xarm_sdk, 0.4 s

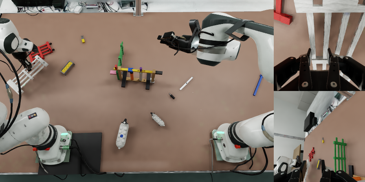R 445 -99 364, 50 76 -42, 1 -49 -87, 34. L 444 761 80, -25 18 -95, -64 -77 3, 37. Camera -85 30 1055, 34 0 -94, -1 -100 0
right.set_servo_cartesian([445.5, -99.2, 364.4, -115.8, -14.5, -26.3])
right.set_gripper_position(330)
left.set_servo_cartesian([443.7, 760.8, 80.2, 178.4, 17.8, -40.4])
left.set_gripper_position(355)

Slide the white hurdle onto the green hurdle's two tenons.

right.set_servo_cartesian([445.4, -99.3, 364.2, -115.8, -14.5, -26.3])
right.set_gripper_position(331)
left.set_servo_cartesian([496.7, 617.1, 140.6, 172.4, 15.1, -34.2])
left.set_gripper_position(0)
